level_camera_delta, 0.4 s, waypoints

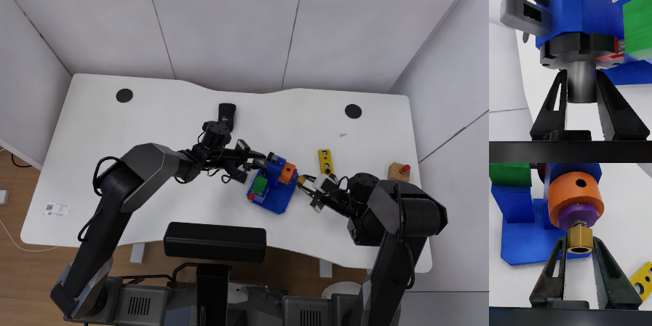R 178 853 288, -68 43 59, 58 -18 80, 24. L 56 854 351, 86 49 14, -30 72 -63, 26. Camera 947, 1 93 38, 100 -1 0

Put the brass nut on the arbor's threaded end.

R501496505500496499489 L499500500499499499488
